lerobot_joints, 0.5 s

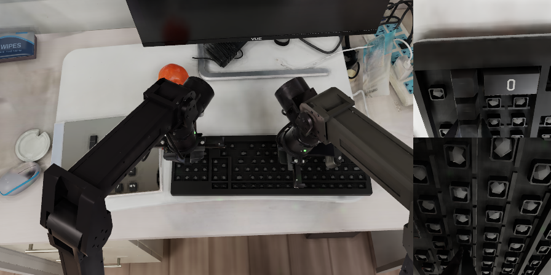R joints 28 106 82 -57 -11 120, 317 -91 25, 0 24 -97, -100 2 0, 0. L joints -29 113 94 -72 0 -29, 320 117 27, -8 1 -100, -2 -100 -1, 16. Camera 5 7 867, 40 7 -91, 0 -100 -8
{"right_j1.pos": 27.7, "right_j2.pos": 106.3, "right_j3.pos": 82.3, "right_j4.pos": -57.0, "right_j5.pos": -11.2, "right_j6.pos": 119.9, "right_grip.pos": 0, "left_j1.pos": -29.3, "left_j2.pos": 113.2, "left_j3.pos": 94.2, "left_j4.pos": -72.2, "left_j5.pos": -0.3, "left_j6.pos": -28.6, "left_grip.pos": 19}

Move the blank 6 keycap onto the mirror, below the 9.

{"right_j1.pos": 27.9, "right_j2.pos": 107.3, "right_j3.pos": 81.8, "right_j4.pos": -56.1, "right_j5.pos": -11.9, "right_j6.pos": 119.6, "right_grip.pos": 0, "left_j1.pos": -29.2, "left_j2.pos": 113.2, "left_j3.pos": 98.1, "left_j4.pos": -76.0, "left_j5.pos": -0.3, "left_j6.pos": -28.6, "left_grip.pos": 0}
